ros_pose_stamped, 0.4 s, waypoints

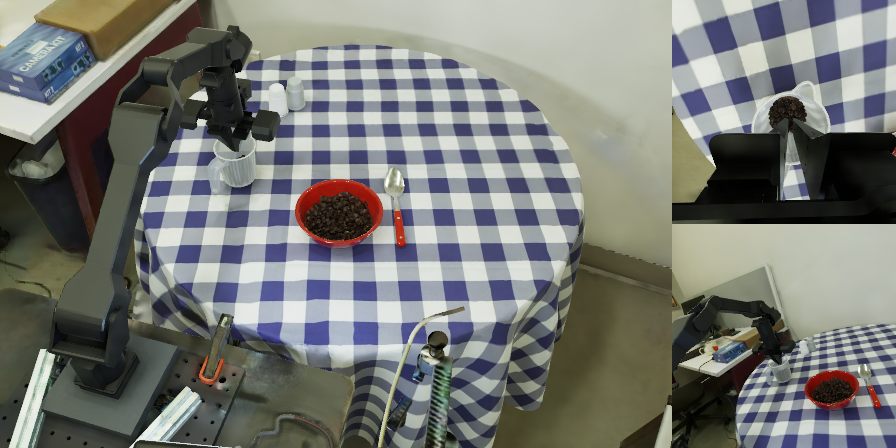R 525 32 83, 11 1 -99, 6 -100 0, 4. Camera -320 -432 903, 64 19 -74, 28 -96 -1
pose: {position: {x: 0.5253, y: 0.0318, z: 0.0828}, orientation: {x: -0.998, y: -0.028, z: -0.054, w: 0.004}}
gripper: {position: 0.0042}

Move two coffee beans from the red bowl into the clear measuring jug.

pose: {position: {x: 0.5228, y: 0.0313, z: 0.0688}, orientation: {x: -0.999, y: -0.027, z: -0.044, w: 0.004}}
gripper: {position: 0.0173}
